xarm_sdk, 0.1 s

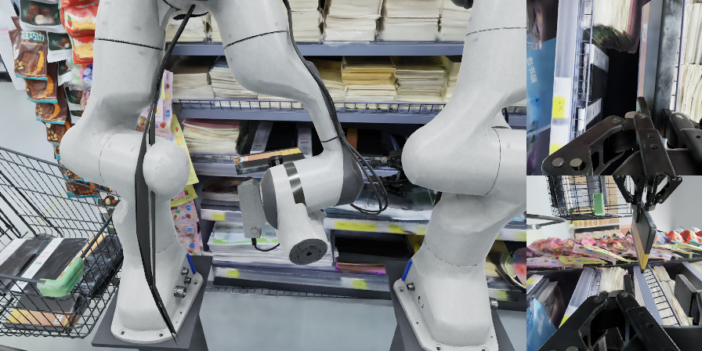R 267 -194 136, 7 100 2, 9 -3 100, 44. L 245 63 164, 96 25 -14, 13 5 99, 13. Camera -525 -3 700, 80 9 -59, 8 -100 -5
right.set_servo_cartesian([267.0, -194.2, 135.8, 88.6, -5.1, 176.0])
right.set_gripper_position(428)
left.set_servo_cartesian([244.8, 62.9, 163.7, 97.8, 0.7, 104.7])
left.set_gripper_position(128)

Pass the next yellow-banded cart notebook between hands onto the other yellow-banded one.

right.set_servo_cartesian([266.7, -193.3, 137.8, 88.7, -4.9, 175.9])
right.set_gripper_position(431)
left.set_gripper_position(2)
